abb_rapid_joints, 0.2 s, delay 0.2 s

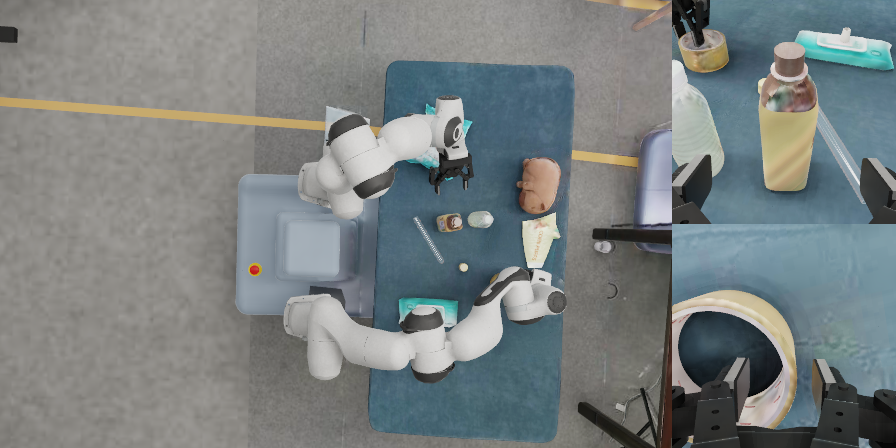R joints 5 48 13 -84 -13 128 -103, 686 -63 47, -3 -1 -100, 98 -17 -2, 38. L joints 14 -8 17 -154 -59 111 99, 375 263 189, 25 -81 -53, -96 -29 0, 85. Camera -56 107 2014, 3 0 -100, 99 11 3
T_ROB_R: MoveAbsJ [4.6,47.5,13.1,-84.1,-12.8,128.3,-102.8], vmax, fine, tool0;
T_ROB_R: g_MoveTo 38.2;
T_ROB_L: MoveAbsJ [14.2,-8.2,16.5,-153.9,-58.9,110.6,98.9], vmax, fine, tool0;
T_ROB_L: g_MoveTo 85.0;

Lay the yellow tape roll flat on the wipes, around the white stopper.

T_ROB_R: MoveAbsJ [4.7,47.6,13.1,-84.3,-13.0,130.2,-102.6], vmax, fine, tool0;
T_ROB_R: g_MoveTo 16.2;
T_ROB_L: g_MoveTo 84.5;
